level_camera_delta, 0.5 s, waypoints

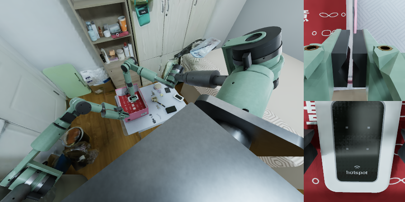R -174 758 554, 0 100 0, -40 1 92, 66. L -187 684 346, 53 82 22, 39 0 -92, 3. Base. Head -38 55. Camera 787, 0 82 57, 100 0 0

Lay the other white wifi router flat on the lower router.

R515400501500502501505 L500500500500500500497 B500500500 E500500
